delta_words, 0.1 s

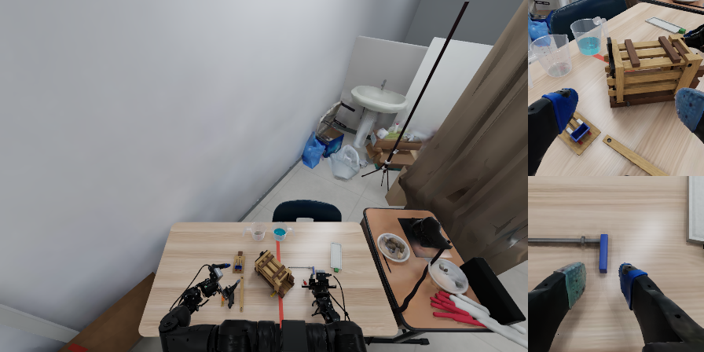R 277 1182 452, 3 50 86, 100 -3 -2, 26. L -130 1027 400, 78 22 58, 59 2 -81, 79. Camera 1221, 0 71 71, 100 -1 0

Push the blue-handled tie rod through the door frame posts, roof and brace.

R left 2 down 5 away 2 tipaway 0 open 1 L left 3 down 7 near 4 tipright 1 open 2
